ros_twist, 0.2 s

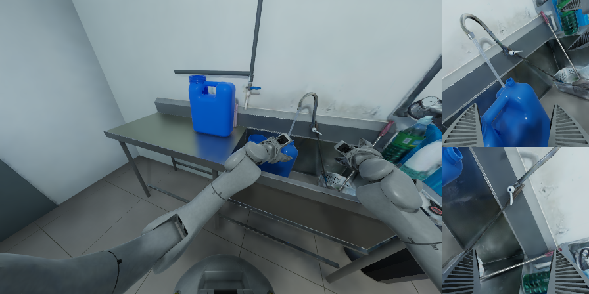R 545 -607 467, 79 -54 -27, -1 -46 89, 119. L 573 -290 458, 66 -68 -34, -74 -48 -47, 119. Base. Camera 46 24 806, 84 -1 -55, 0 -100 1

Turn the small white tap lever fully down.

right_twist: {linear: {x: 0.000, y: 0.000, z: 0.000}, angular: {x: 0.00, y: 0.00, z: 0.00}}
right_gripper: {position: 0.119}
left_twist: {linear: {x: 0.000, y: 0.000, z: 0.000}, angular: {x: 0.00, y: 0.00, z: 0.00}}
left_gripper: {position: 0.119}
cmd_vel: {linear: {x: 0.035, y: -0.035}, angular: {z: 0.05}}
